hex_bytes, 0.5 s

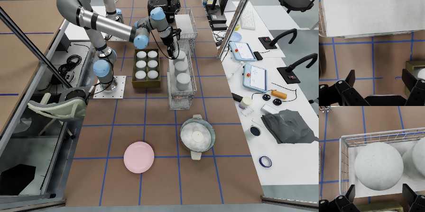R 101 731 851, 37 93 -3, -7 0 -100, 87. L 80 656 1368, 4 100 0, -2 0 -100, 87. Camera 1008, -1 87 49, 100 1 0

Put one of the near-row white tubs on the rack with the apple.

80980977C800800800001800800800800800800019
